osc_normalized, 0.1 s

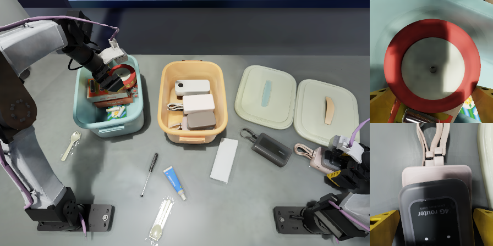R 163 -469 27, 19 30 -94, 83 -56 -1, 91. L 456 293 111, 23 -26 -94, -79 -61 -2, 94. Camera -8 23 608, 49 1 -87, 1 -100 0

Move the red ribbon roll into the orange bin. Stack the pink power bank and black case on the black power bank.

[0.000, 0.000, 0.000, 0.002, -0.004, 0.001, -0.96, 0.000, 0.000, -0.002, 0.000, 0.000, 0.000, -1.00]
